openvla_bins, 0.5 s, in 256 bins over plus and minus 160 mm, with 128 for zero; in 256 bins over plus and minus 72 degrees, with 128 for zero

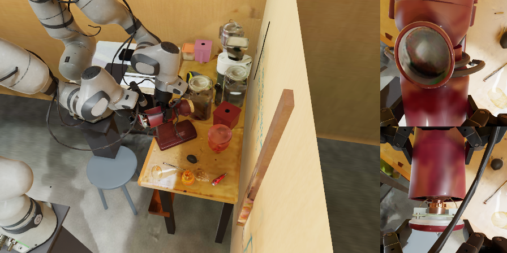R -224 -17 1166, 31 47 82, 45 69 -57, 76. L -130 -50 1197, -15 68 72, 44 70 -57, 83. Camera 1080, 0 -63 -78

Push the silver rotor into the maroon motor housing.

134 126 131 128 128 128 104 128 128 128 128 128 128 126
